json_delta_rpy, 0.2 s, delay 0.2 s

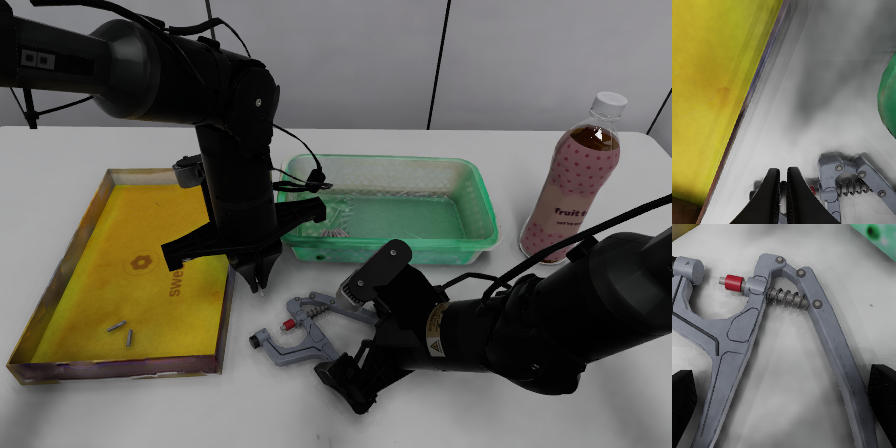R 290 -24 16, 43 54 -72, 78 -63 -1, 98. L 340 88 59, 0 0 -100, 46 -89 0, 3. Camera 15 2 445, 73 0 -68, 1 -100 1

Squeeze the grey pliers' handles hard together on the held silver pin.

{"right": {"grip": 1.00}, "left": {"position": {"x": -2.9, "y": -0.7, "z": -6.2}, "rotation": {"roll": 0.2, "pitch": 0.5, "yaw": -0.3}, "grip": 0.00}}
